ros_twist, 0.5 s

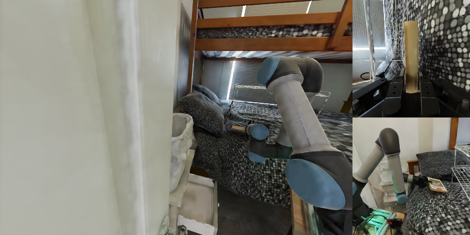R 391 -425 82, 30 -89 -35, -12 33 -94, 19. Camera 260 558 456, 59 -73 -34, -77 -63 4

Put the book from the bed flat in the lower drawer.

twist: {linear: {x: -0.004, y: 0.009, z: 0.045}, angular: {x: 0.00, y: 0.00, z: 0.00}}
gripper: {position: 0.000}
